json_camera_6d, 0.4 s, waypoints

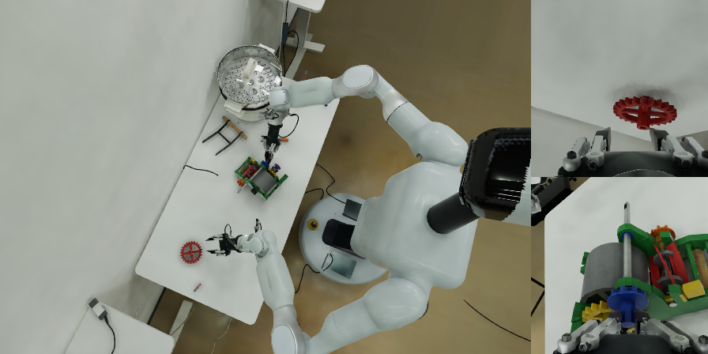R 11 -68 1300, -18 90 40, -61 -42 67, 16. L -253 299 1212, -83 17 52, 14 99 -10, 44. Camera 1336, 0 -23 -97
{"right": {"position": [0.011, -0.068, 1.300], "rotation": [-0.773, 0.124, -0.622, -0.608, -0.424, 0.671], "gripper": 0.016}, "left": {"position": [-0.253, 0.299, 1.212], "rotation": [0.535, 0.013, 0.845, 0.138, 0.985, -0.103], "gripper": 0.044}}

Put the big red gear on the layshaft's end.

{"right": {"position": [0.012, -0.069, 1.300], "rotation": [-0.773, 0.124, -0.622, -0.608, -0.423, 0.672], "gripper": 0.000}, "left": {"position": [-0.288, 0.326, 1.214], "rotation": [0.499, 0.123, 0.858, 0.155, 0.961, -0.228], "gripper": 0.044}}
